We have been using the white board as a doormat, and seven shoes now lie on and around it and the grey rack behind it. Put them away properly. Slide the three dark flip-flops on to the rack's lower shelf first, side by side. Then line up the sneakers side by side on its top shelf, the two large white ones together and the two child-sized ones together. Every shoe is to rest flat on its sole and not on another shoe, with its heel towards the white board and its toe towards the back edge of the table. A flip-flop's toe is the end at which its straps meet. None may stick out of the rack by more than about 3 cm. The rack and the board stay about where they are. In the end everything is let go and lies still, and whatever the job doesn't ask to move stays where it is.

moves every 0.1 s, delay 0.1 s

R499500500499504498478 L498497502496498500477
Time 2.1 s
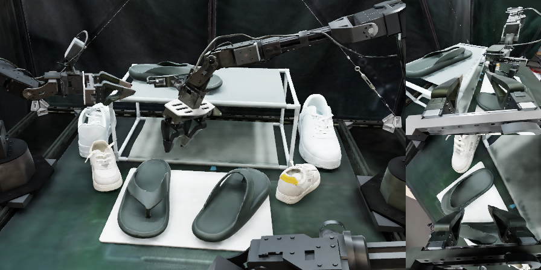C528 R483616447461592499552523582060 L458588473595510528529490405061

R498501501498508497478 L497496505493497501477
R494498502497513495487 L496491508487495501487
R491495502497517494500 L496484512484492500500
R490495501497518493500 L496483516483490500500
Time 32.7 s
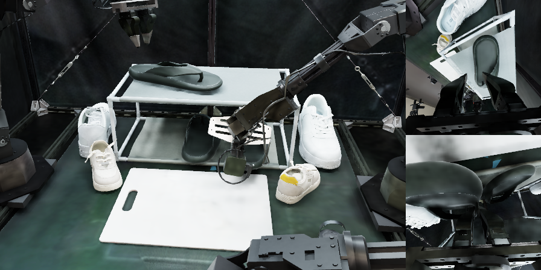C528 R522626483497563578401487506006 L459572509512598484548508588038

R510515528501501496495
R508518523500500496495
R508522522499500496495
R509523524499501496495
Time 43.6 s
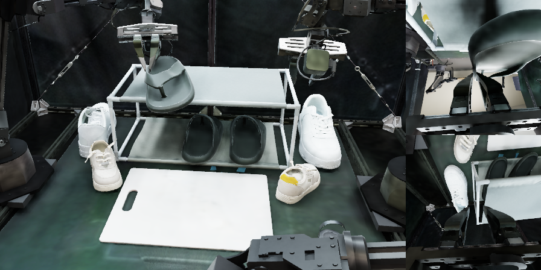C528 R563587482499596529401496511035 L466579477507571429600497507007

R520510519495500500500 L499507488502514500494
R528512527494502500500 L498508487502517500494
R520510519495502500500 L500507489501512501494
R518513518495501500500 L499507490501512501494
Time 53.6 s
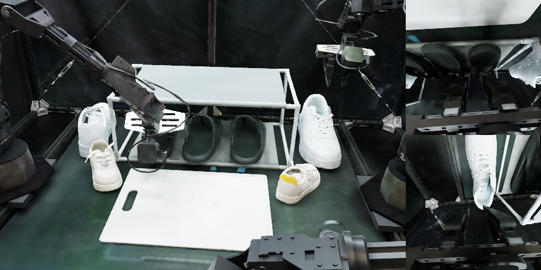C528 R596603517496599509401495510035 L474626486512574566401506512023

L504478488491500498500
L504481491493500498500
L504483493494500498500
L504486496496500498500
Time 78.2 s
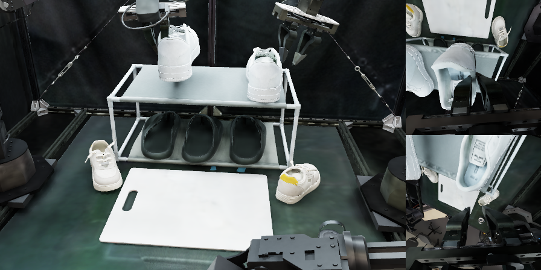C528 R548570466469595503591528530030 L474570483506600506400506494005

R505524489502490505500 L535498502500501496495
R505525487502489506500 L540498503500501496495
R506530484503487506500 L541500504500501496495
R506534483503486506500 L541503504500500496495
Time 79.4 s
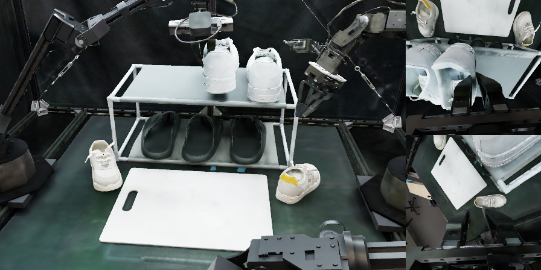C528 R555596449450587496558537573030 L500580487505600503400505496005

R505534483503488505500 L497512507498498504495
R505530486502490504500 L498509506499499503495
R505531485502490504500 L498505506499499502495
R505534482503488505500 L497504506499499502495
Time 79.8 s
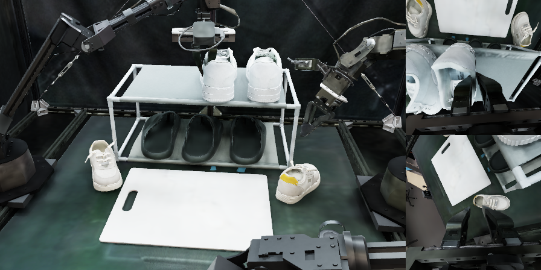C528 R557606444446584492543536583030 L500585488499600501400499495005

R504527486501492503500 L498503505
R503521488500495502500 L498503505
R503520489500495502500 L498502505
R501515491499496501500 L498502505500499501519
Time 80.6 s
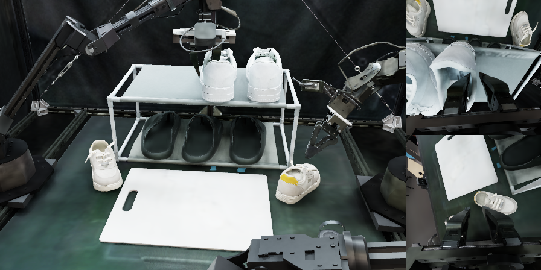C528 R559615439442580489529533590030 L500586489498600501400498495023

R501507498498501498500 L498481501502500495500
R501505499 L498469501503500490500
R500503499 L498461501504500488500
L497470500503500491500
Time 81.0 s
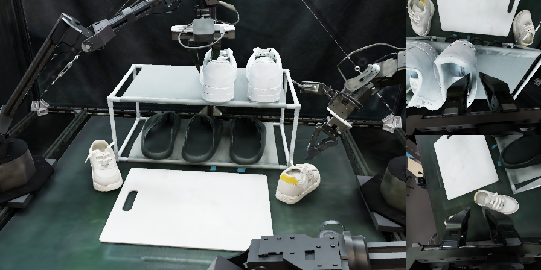C528 R559616438442581488529534589030 L501582489504600503400504495023

L497474500502499492500
L498476500502499493500
L498474500502500492500
L498476500502500493500
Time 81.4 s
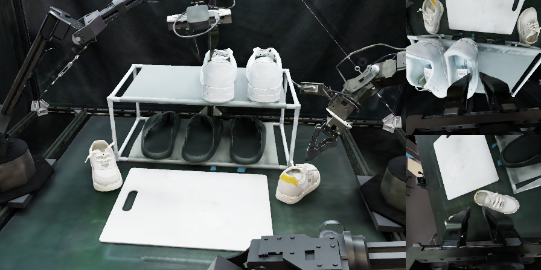C528 R559616438443581488530534589030 L501575489512599505401512495023

L497478500502499493500
L497482500502499495500
L498483500502500495500
L498484500501500496500
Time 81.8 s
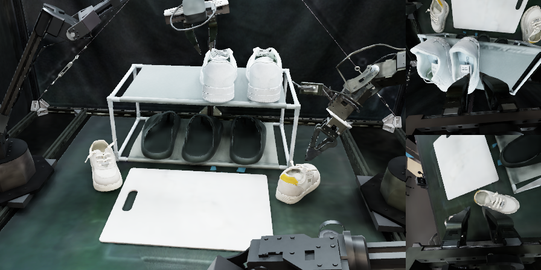C528 R559616438443581488530534589030 L501570489517598507402517495023

L498483500501500496500
L498483499501500496500
L498488500
L498492500
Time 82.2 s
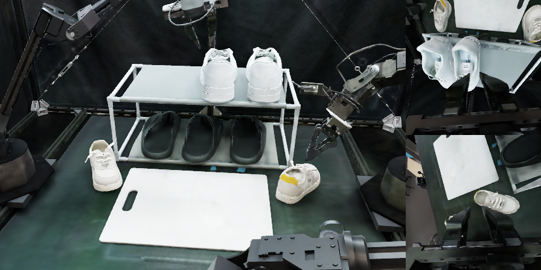C528 R559616438443581488530534589030 L501567489520598508402520496023

L498494500
L498493500
L498494500
L498494500
L498494500
L499496500
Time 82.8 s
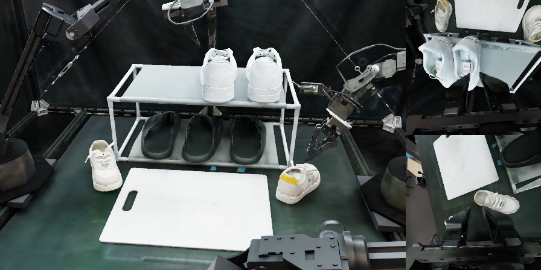C528 R559616438443581488530534589030 L501566489521597508402521496023

L499498500
hold
hold
hold
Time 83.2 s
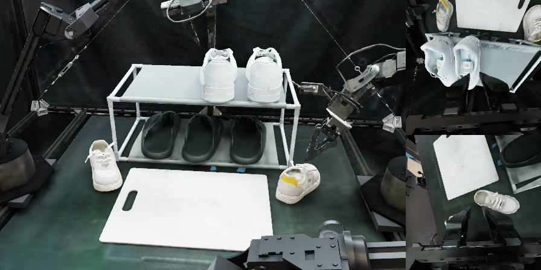C528 R559616438443581488530534589030 L500565489522597508403522496023

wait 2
R494510498
R488520496
R482529493
R480533493
R484526495
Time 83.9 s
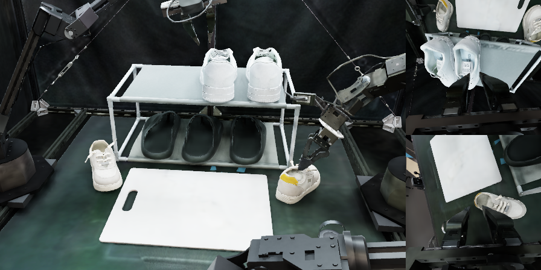C528 R554624437443581488530534589030 L500565489521597508403522496023

R487520497
R488517498
R490516498
R491512498
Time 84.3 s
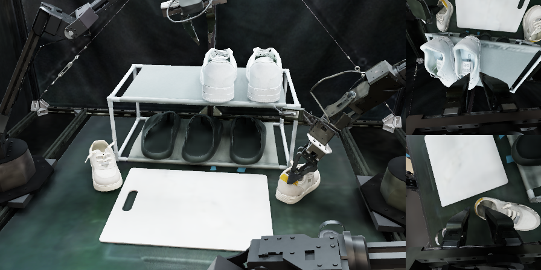C528 R549631436443581488530534589030 L500565489521597508403522496023

R495507499
R498503499
R500501499499500500470
R500500499499499500470
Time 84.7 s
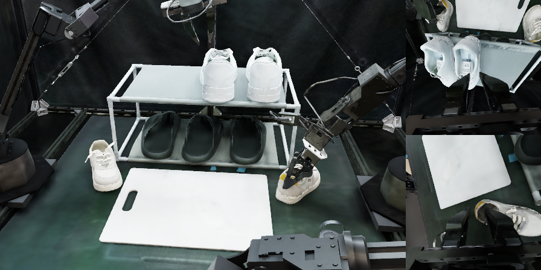C528 R548634436443581489531534589023 L500565489521597508403522496023

R500499500500499500484
R500499501500500500490
R500499501500500500491
R499499501500500500491
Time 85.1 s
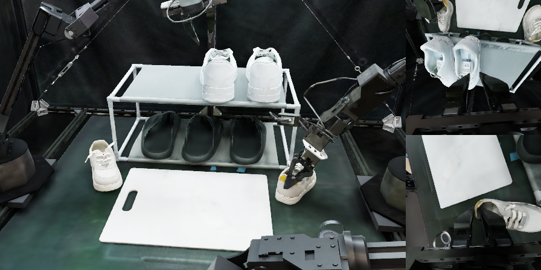C528 R548634435443581488530535589010 L500565489521597508403522496023

R499492501
R500486501
R499475501
R498469502502499502491
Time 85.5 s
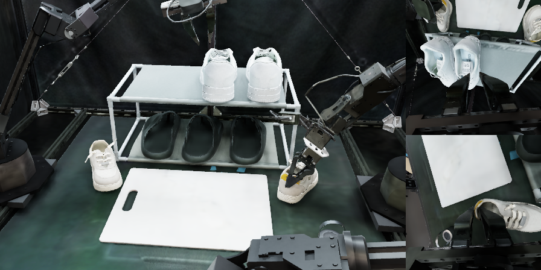C528 R549632435445582487532535588010 L500565489521597508403522496023

R497467503502499503491
R497468503502499502491
R497478503
R497488502
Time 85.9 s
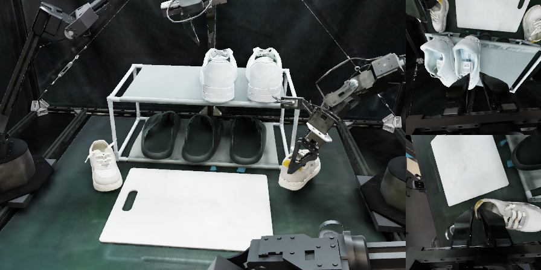C528 R549623435444582487531535588010 L500565489521597508403522496023

R497494502
R496494502
R496495501
R495494502
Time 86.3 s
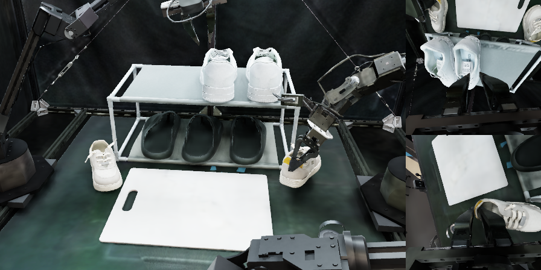C528 R549622435444582487530535589010 L500565489521597508403522496023

R497496501
R498497501
hold
hold
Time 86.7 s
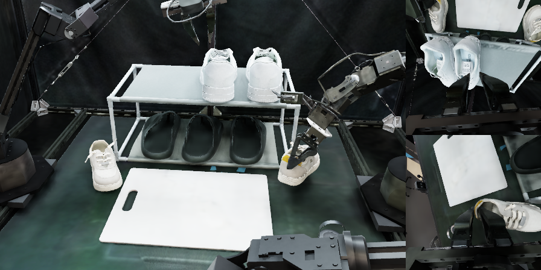C528 R548621435443581487530535589010 L500565489521597508403522496023

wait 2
L496502497501502502500
L491503494501504503500
L482506488503509505500
L475508483504512507500
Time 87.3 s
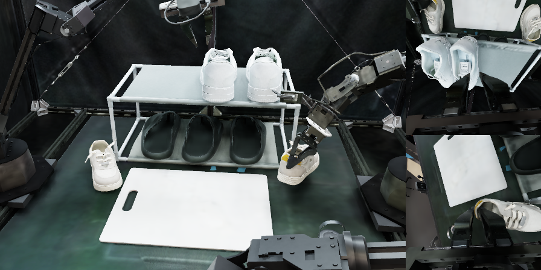C528 R548620435443581488530535589010 L498567489519598509402519498023

R495495492497501501491 L471511478504515508506
R490490484494501501491 L469515477504516509506
R490490484496500501491 L478512483503512507500
R483487483497497501491 L480513486503510506500
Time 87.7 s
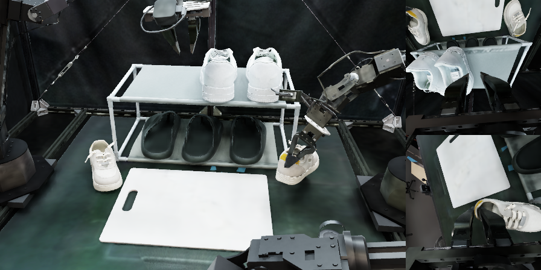C528 R546618433442580486532539586010 L488570483512599511402510515028

R475482484497496501491 L479517486503511507500
R470479483497495501491 L476518484504513507500
R480487487498496500491 L484512487503510505500
R478487491500495500491 L484514489502509505500
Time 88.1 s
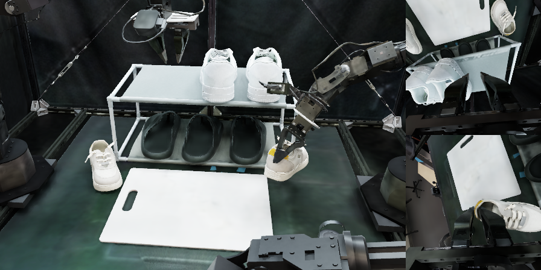C528 R538612428441579481529542586010 L480574479506599513404503528029

R473485494501493501491 L482519489503511506500
R467481493501492501491 L479522488503512507500
R476485494501494501491 L485516489503510506500
R475485494501493501491 L484517490503509506500
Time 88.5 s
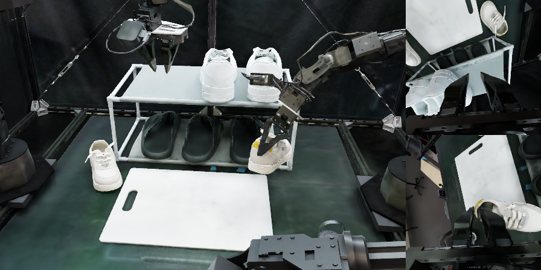C528 R528606427442578478523542588010 L473579475503599516408496539029

R471483495501492501491 L481520490503511507500
R466480496501491501491 L478524489503513508500
R475485496501493501491 L484518491502510506500
R475484496502492502491 L484519492503510506500
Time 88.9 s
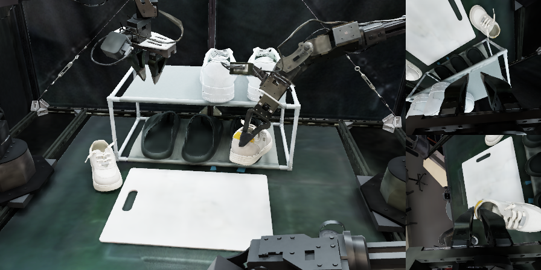C528 R518601426442578474516542589010 L467584472499598519414489549029

R470482496502491502491 L481522491503511507500
R466479496502490502491 L478524490504513508500
R475483496502492502491 L485519492503510506500
R475483498502492502491 L484520493503510506500
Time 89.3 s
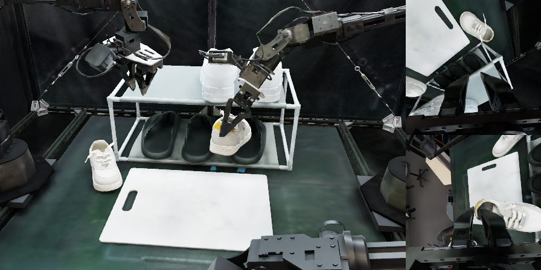C528 R508595426443577471508541591010 L460590470496597523421483559029

R471480499501491502491 L480524494503512508500
R466477500501490503491 L477527493504514509500
R477483501501494503491 L485519495503510506500
R478483507502494503491 L484521495503510507500
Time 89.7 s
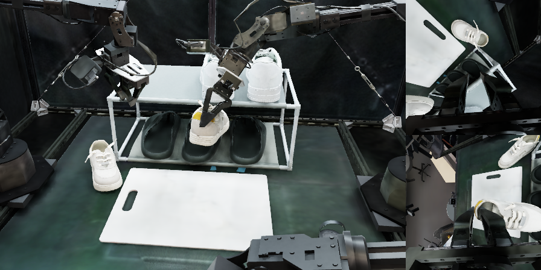C528 R497589426445576466498539592010 L453596468493596527430476567029

R474479512502493503491 L479525496503513508500
R473478515502493503491 L477527496504514509500
R477480523502494503491 L477527497504514509500
R480482529503495502491 L477528497504514509500
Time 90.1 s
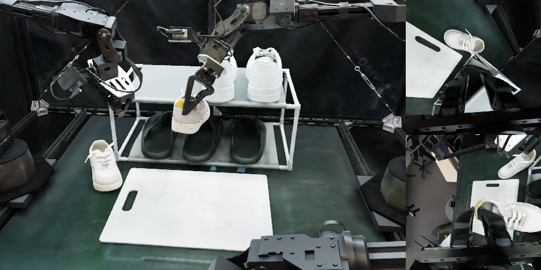C528 R488584430446576464490537592010 L446603466491595531441470575029

R481482534503495502491 L476528498504514509500
R488486523502497502491 L484520499503510507500
R493488525 L485519499503509507500
R494488530502498501491 L482521499503510508500
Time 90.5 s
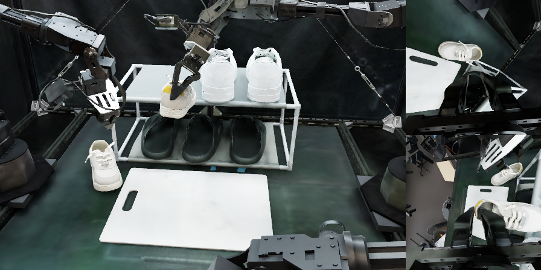C528 R482581441447577464487535593010 L440609466490593535453465581029

R494487536502498501491 L479524499504513509500
R497488530 L484519500503510508500
R498489530 L488515500503508507500
R498489532502500502491 L490513500503506506500
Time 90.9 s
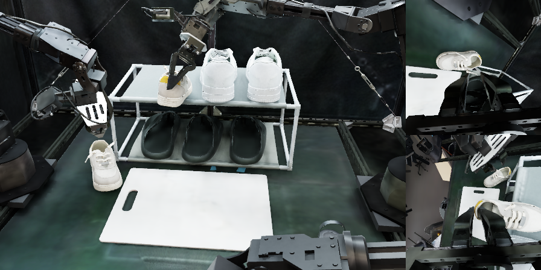C528 R480580452448578464486533593010 L434615465490592539464460584029

R498489537 L490513500502507506500
R500490529 L492511500502505506500
R502491531501500501491 L495509500502503505500
R501490532502500501491 L497506500501503504500
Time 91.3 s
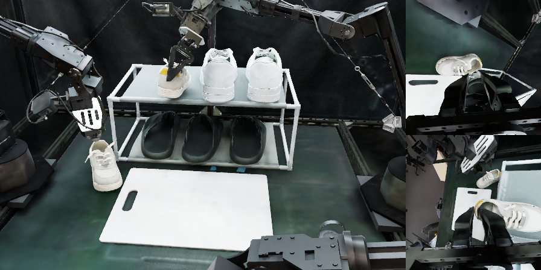C528 R479579464448578466487532594010 L432617465489591540469458585029

R502492537 L498505500501502504500
R503491527 L498505501501502504500
R505495525501500500491 L498505501501502504500
R505499524501499499491 L498504500501501503500
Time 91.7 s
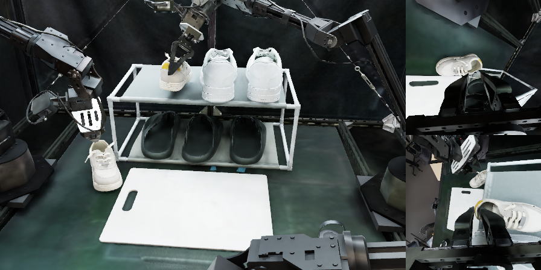C528 R479580476448579467489531594010 L432618465489591541470458586029

R504508514500497496491 L498503500
R504515507499496494491 L499502500
R503511501499497496491
R502503498499497498491
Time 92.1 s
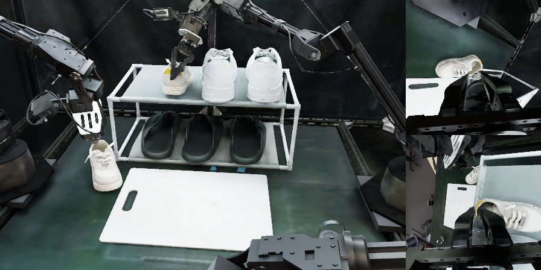C528 R480586481454582465487533594010 L431619465488590542472457586029

R502498497500498499491
R502500497500498498491
R502502498
R503503497499499498491
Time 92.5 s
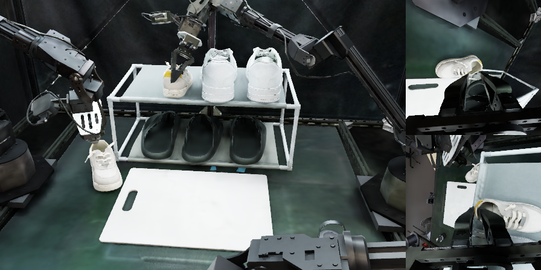C528 R480587481457583464486533593010 L431619465487590542472456585029

R502502497
R502500498
R502501498499499499514
R502500498499499499510
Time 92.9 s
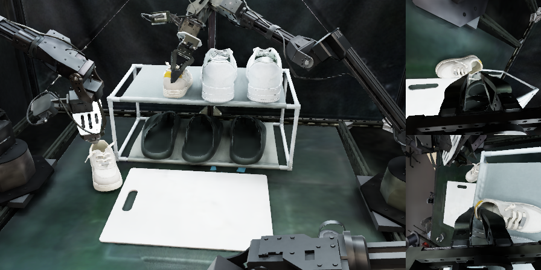C528 R480587481457583464486534593011 L431619465487590542472456585029

R503499499500499499507
R503496499
R503492500501501502500
R504488502501502503500
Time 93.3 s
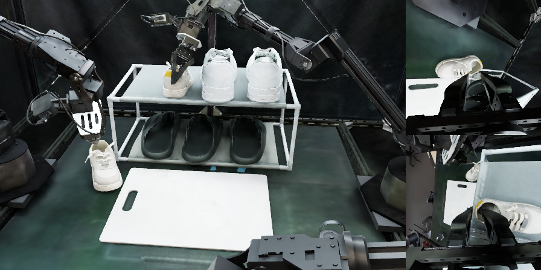C528 R480588481458583463486534593018 L431619465487590542472456585029

R509479505502502505500
R514470509502503506500
R518462510502503505540
R520456509502501504540
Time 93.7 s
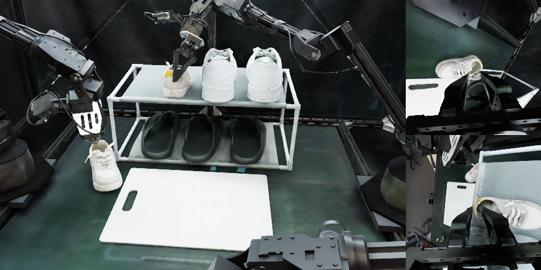C528 R482586483455582465488533593025 L431619465487590542472456585029

R520458501501500503529
R518460496501500503510
R515463493501500503500
R513465491502499503500
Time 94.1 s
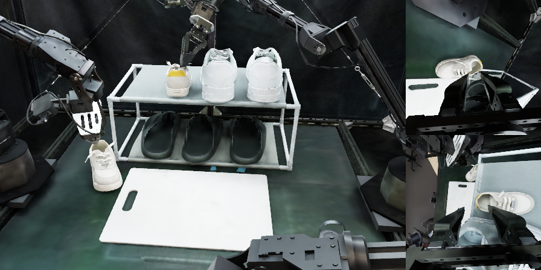C528 R487577485454582466488533594060 L431619465487590542472456585029

R511470492502499503500
R508474494501500504500
R508475496501500503500
R509478496
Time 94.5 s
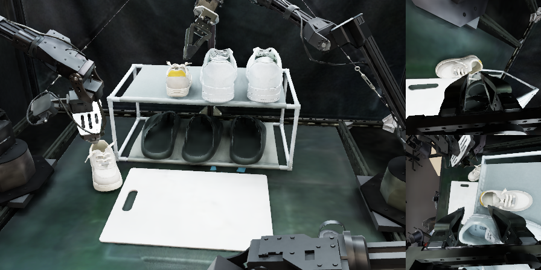C528 R489572483453581466488533594060 L431619465487590542472456585029

R509479496
R509480496
R509478495501500503500
R509479495
